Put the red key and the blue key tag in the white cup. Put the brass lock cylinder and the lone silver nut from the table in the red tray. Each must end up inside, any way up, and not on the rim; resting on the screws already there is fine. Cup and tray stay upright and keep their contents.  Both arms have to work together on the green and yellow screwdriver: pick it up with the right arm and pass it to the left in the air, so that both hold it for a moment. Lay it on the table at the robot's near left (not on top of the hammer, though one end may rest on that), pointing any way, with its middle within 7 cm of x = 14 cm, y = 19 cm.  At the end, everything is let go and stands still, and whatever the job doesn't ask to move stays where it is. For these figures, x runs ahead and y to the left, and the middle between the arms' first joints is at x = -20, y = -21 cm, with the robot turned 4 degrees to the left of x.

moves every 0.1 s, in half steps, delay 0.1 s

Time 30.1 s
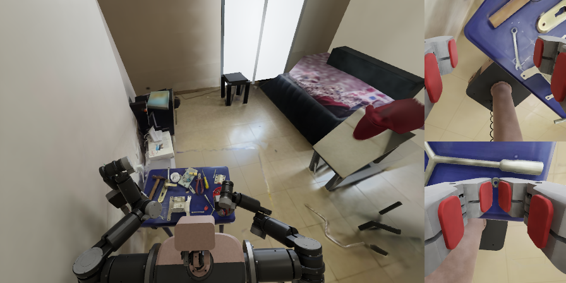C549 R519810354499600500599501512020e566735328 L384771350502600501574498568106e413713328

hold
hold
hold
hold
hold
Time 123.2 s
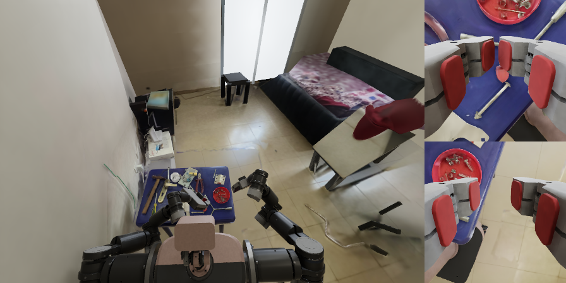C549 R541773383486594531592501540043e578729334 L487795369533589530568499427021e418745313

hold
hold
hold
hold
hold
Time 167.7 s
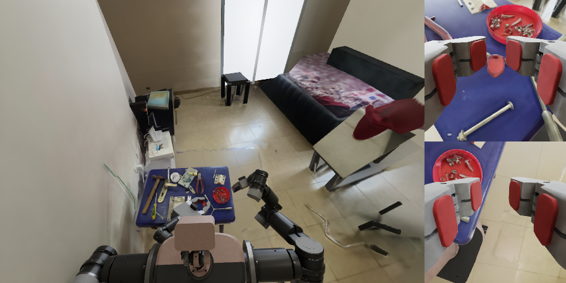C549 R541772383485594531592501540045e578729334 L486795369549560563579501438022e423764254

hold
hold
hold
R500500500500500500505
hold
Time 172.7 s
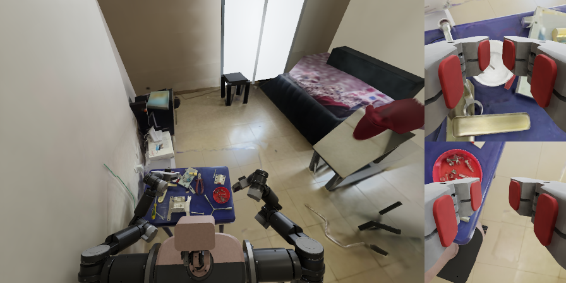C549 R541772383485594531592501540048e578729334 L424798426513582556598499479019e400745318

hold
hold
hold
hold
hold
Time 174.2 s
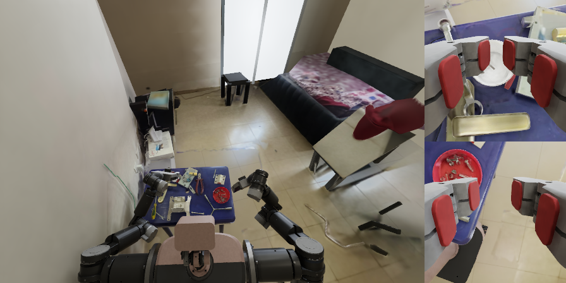C549 R541772383485594531592501540047e578729334 L424798426513582556598499479024e400745318

hold
hold
hold
hold
R500500500500500500505
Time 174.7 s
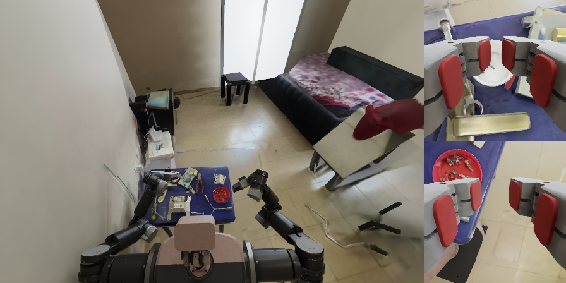C549 R541772383485594531592501540049e578729334 L424798426513582556598499479019e400745318

L500500500500500500505
hold
hold
hold
hold
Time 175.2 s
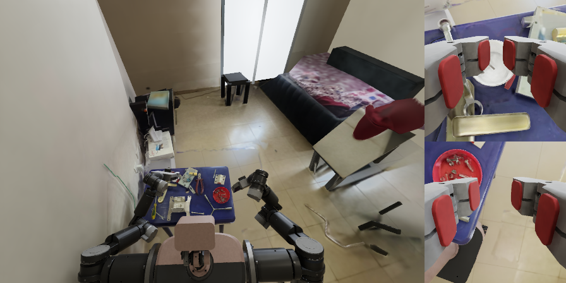C549 R541772383485594531592501540044e578729334 L424798426513582556598499479024e400745318

hold
hold
hold
hold
R500500500500500500505
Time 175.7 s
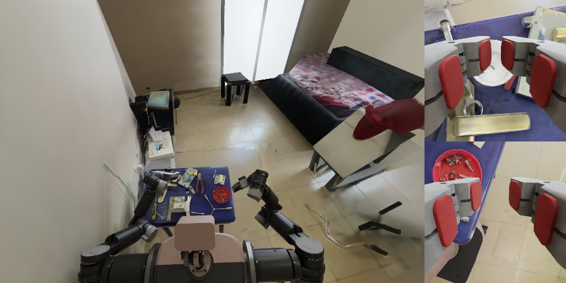C549 R541772383485594531592501540045e578729334 L424798426513582556598499479020e400745318

L500500500500500500505
hold
hold
hold
hold
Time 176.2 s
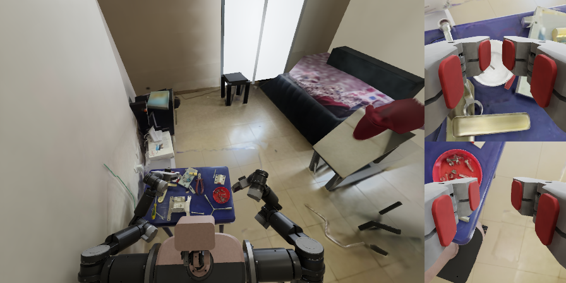C549 R541772383485594531592501540047e578729334 L424798426513582556598499479023e400745318

hold
R500500500500500500505
L500500500500500500505
hold
R500500500500500500505
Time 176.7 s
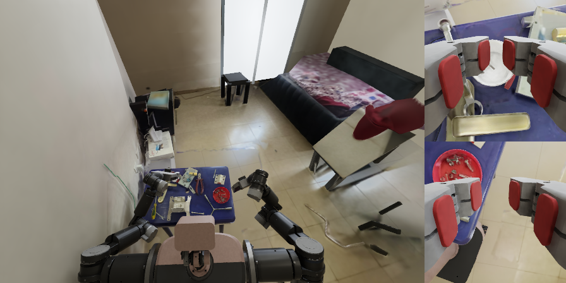C549 R541772383485594531592501540048e578729334 L424798426513582556598499479019e400745318

hold
hold
hold
hold
hold
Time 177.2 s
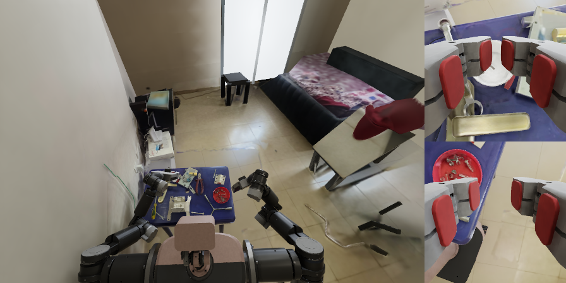C549 R541772383485594531592501540047e578729334 L424798426513582556598499479023e400745318

L502488499500500500540
R500500500500500500505 L502476499500500500540
L510460486496510501532
L521450473490520503517
L520458477492520502506
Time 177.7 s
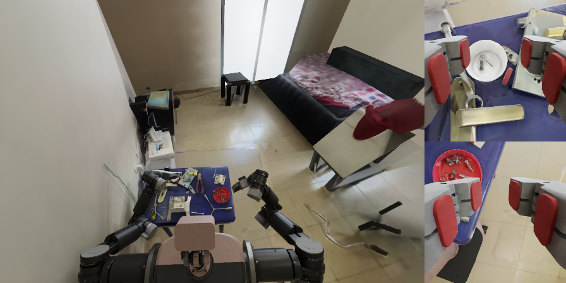C549 R541772383485594531592501540046e578729334 L427790423516584552596499472083e400741321

L516472483494514502500
L507488489496506501500
L500494500
R500500500500500500505
L500500500500500500505
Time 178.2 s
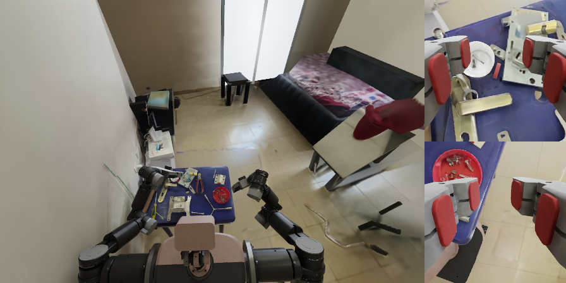C549 R541772383485594531592501540047e578729334 L429787421519585549594499466083e400736324

hold
hold
L500500500500500500506
hold
hold
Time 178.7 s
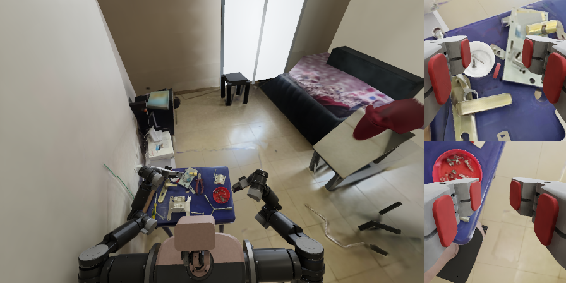C549 R541772383485594531592501540044e578729334 L429787421519585549594499466082e400736324

R500500500500500500505
hold
L500500500500500500507
R500500500500500500505
hold
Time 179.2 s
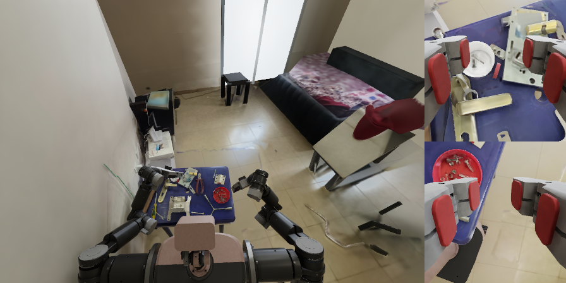C549 R541772383485594531592501540048e578729334 L429787421519585549594499466081e400736324

hold
hold
L500500500500500500506
hold
hold
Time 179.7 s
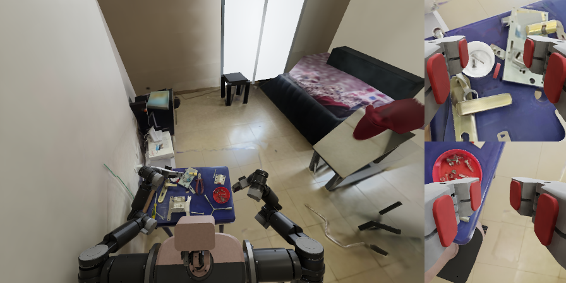C549 R541772383485594531592501540044e578729334 L429787421519585549594499466079e400736324

R500500500500500500505 L500500500500500500506
hold
hold
hold
hold
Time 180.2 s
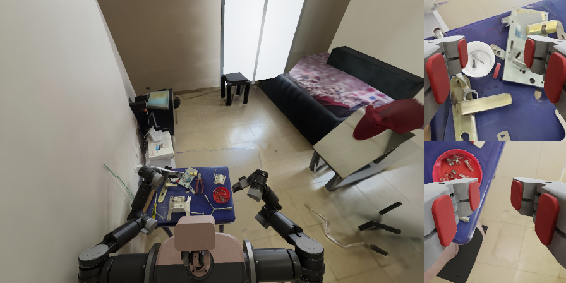C549 R541772383485594531592501540049e578729334 L429787421519585549594499466075e400736324

L500500500500500500506
hold
hold
hold
hold
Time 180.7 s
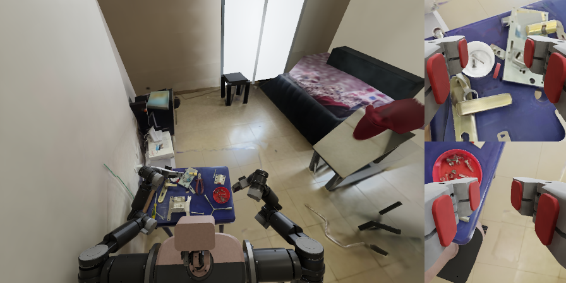C549 R541772383485594531592501540043e578729334 L429787421519585549594499466075e400736324

L500500500500500500507
hold
hold
hold
hold
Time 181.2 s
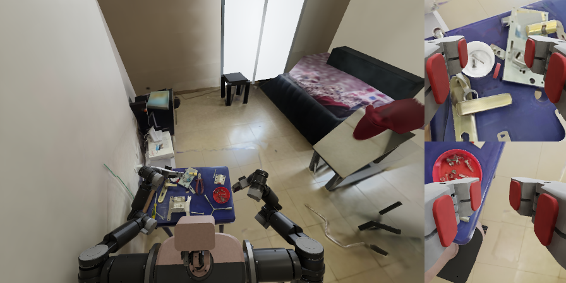C549 R541772383485594531592501540046e578729334 L429787421519585549594499466079e400736324

hold
hold
hold
L502500499500500500506
hold
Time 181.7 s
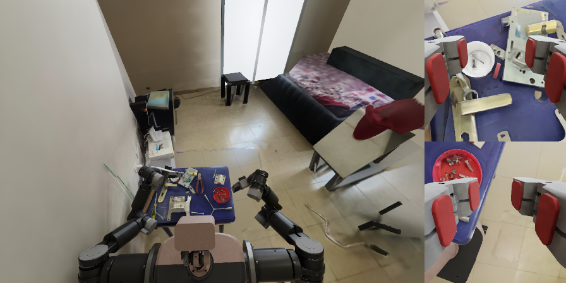C549 R541772383485594531592501540044e578729334 L429787421519585549594499466076e400736324

hold
hold
hold
L500500500500500500506
R500500500500500500505
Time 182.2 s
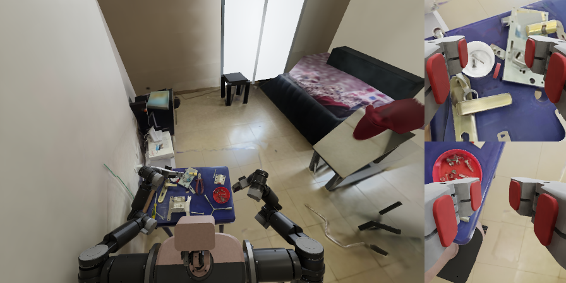C549 R541772383485594531592501540049e578729334 L429787421519585549594499466076e400736324

hold
hold
hold
L500500500500502500507
hold
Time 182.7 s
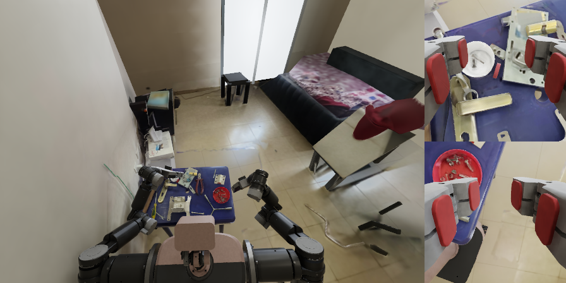C549 R541772383485594531592501540046e578729334 L429787421519585549594499466079e400736324

hold
hold
hold
L500500500500500500506
R500500500500500500505
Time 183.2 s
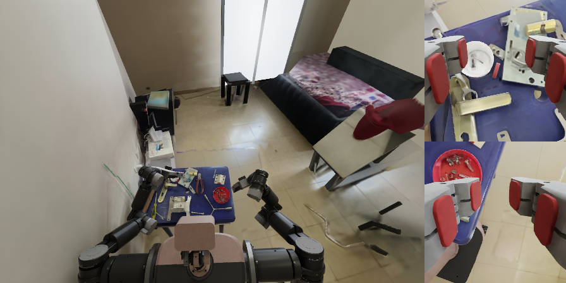C549 R541772383485594531592501540046e578729334 L429787421519585549594499465080e400736324

hold
hold
R500500500500500500505
L500500500500500500507
hold
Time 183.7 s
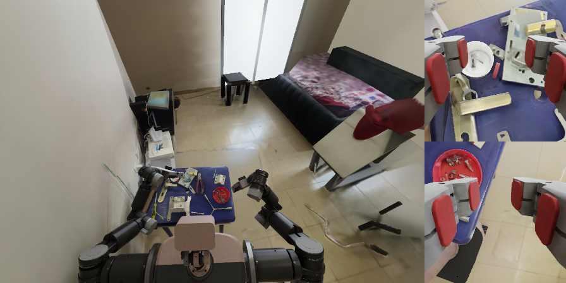C549 R541772383485594531592501540044e578729334 L429787421519585549594499465079e400736324

hold
hold
hold
hold
R500500500500500500505
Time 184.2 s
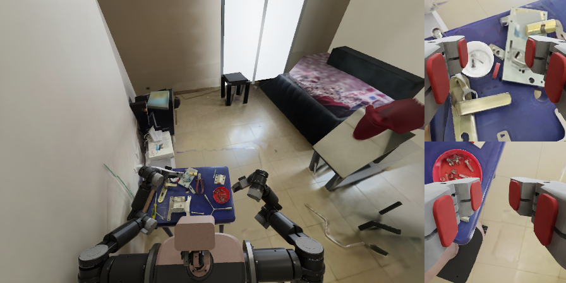C549 R541772383485594531592501540045e578729334 L429787421519585549594499465081e400736324

hold
L500500500500500500506
hold
hold
hold
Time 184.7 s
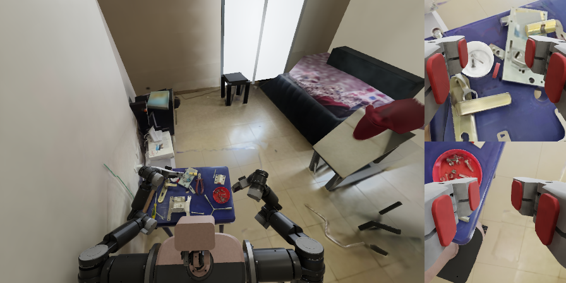C549 R541772383485594531592501540047e578729334 L429787421519585549594499465082e400736324

hold
L500500500500500500506
hold
hold
R500500500500500500505
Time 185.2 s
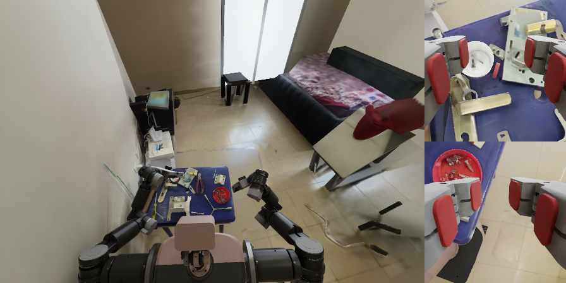C549 R541772383485594531592501540046e578729334 L429787421519585549594499465081e400736324

hold
L500500500500500500506
hold
hold
L500500500500500500506
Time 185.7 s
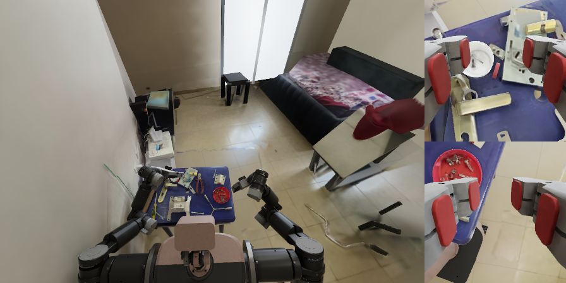C549 R541772383485594531592501540047e578729334 L429787421519585549594499465080e400736324

hold
R500500500500500500506
hold
hold
L500500500500500500507
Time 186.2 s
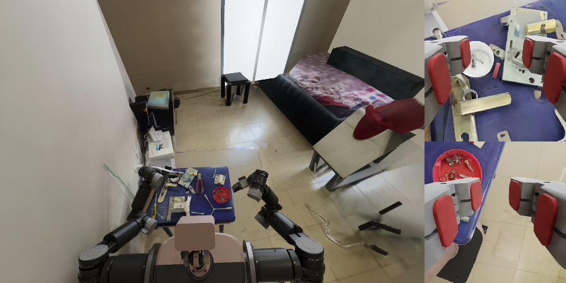C549 R541772383485594531592501540045e578729334 L429787421519585549594499465079e400736324

hold
hold
hold
hold
L500500500500500500506
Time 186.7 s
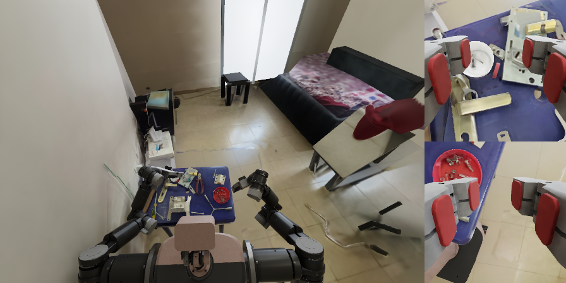C549 R541772383485594531592501540048e578729334 L429787421519585549594499465079e400736324

hold
R500500500500500500505
hold
hold
L500500500500500500506
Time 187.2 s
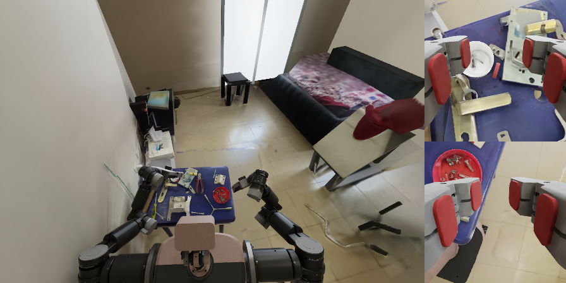C549 R541772383485594531592501540046e578729334 L429787421519585549594499465083e400736324

hold
hold
L500500500500500500506
hold
hold
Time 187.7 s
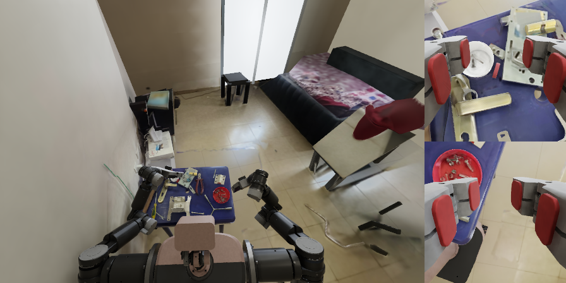C549 R541772383485594531592501540045e578729334 L429787421519585549594499465083e399736324

hold
R500500500500500500505 L486502508501504502460
L473504514499506504460
L447504525499512511483
L429506534500518515471
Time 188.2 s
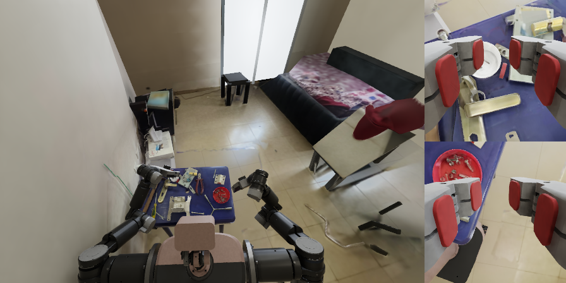C549 R541772383485594531592501540047e578729334 L424788424519586547591502459014e395733326

L422506538500516515500
L423508536500516515507
L447526525501512510500
R500500500500500500505 L471544513500504506500
L487544504499502502507
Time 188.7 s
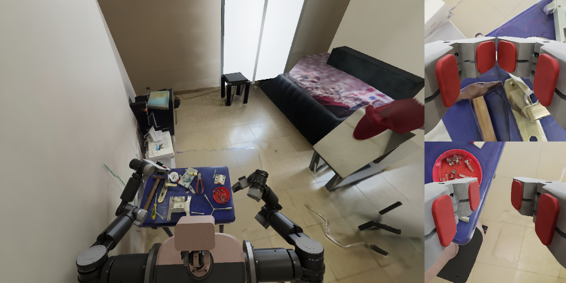C549 R541772383485594531592501540048e578729334 L408792432515587546586512450005e387726329

L498534499
L499528498500500500505
L500524500500500500505
L500522500500500500505
L499520498500500500505
